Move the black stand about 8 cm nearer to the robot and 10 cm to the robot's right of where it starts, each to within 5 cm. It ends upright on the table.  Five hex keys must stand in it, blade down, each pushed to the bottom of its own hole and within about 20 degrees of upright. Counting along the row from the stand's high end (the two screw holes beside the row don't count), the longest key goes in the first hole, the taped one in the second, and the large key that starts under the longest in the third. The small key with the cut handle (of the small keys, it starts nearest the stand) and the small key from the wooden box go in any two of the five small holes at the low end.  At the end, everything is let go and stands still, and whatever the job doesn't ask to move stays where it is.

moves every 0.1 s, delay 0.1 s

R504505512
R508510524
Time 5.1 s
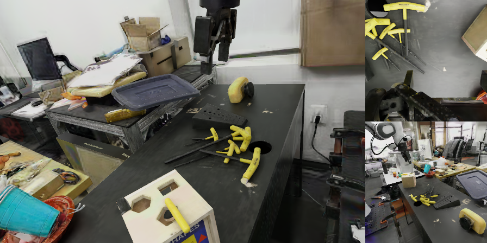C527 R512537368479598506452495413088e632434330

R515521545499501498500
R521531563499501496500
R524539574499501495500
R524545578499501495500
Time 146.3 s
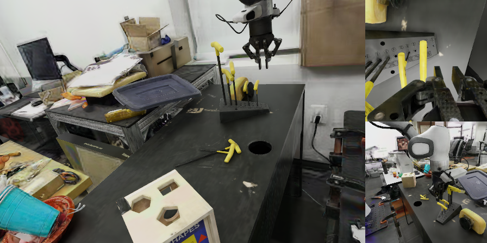C527 R563572460502600499592498461020e602442369

hold
hold
hold
hold
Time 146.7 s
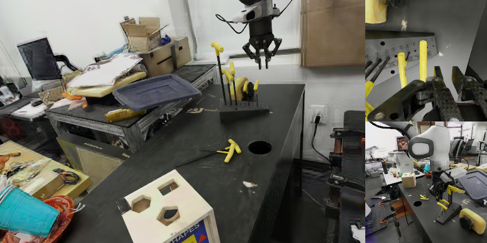C527 R563572460502600499592498461020e602442369

hold
hold
hold
hold
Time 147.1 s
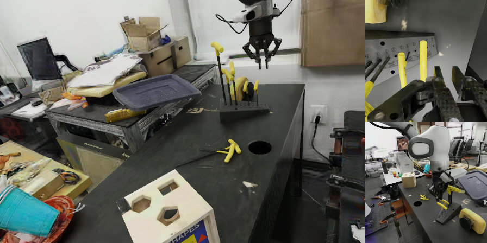C527 R563572460502600499592498461020e602442369

done
